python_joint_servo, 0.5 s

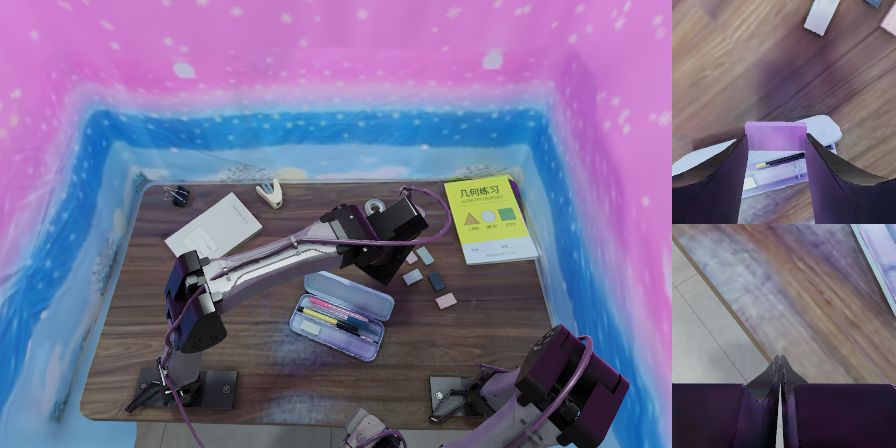R joints 133 86 38 -29 63 72, -64 -41 57, 58 68 -45, 77 -63 5, 0. L joints -62 116 109 -58 -10 -23, 227 -89 149, 35 -29 -89, -61 -79 2, 41. Camera -90 -18 891, 49 2 -87, 3 -100 -1
right.servo_j([2.313, 1.502, 0.662, -0.500, 1.092, 1.262])
right.gripper.move(0.000)
left.servo_j([-1.084, 2.019, 1.899, -1.011, -0.172, -0.400])
left.gripper.move(0.041)

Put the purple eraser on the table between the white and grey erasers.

left.servo_j([-0.982, 2.433, 2.138, -0.809, -0.013, -0.003])
left.gripper.move(0.031)
